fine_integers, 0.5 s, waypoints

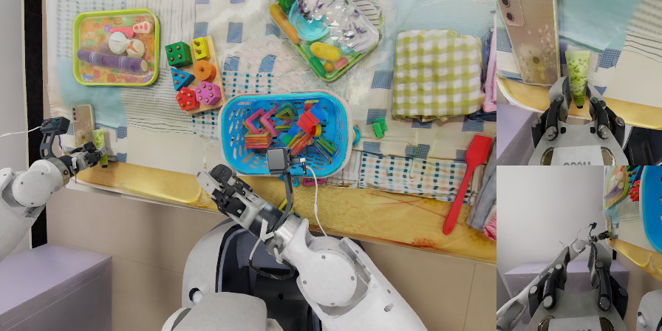R 386 46 248, 57 82 -2, -6 1 -100, 34. L 425 483 31, 30 3 -95, 11 -99 0, 27. Camera 454 -177 701, -10 31 -95, -3 -95 -31
38591,4577,24766,-15202,5253,-4315,3357,42458,48330,3068,-30842,-1699,-4789,2746

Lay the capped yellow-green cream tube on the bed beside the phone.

38593,4584,24755,-15207,5263,-4321,3430,42582,48328,2021,-30839,-1820,-4830,0
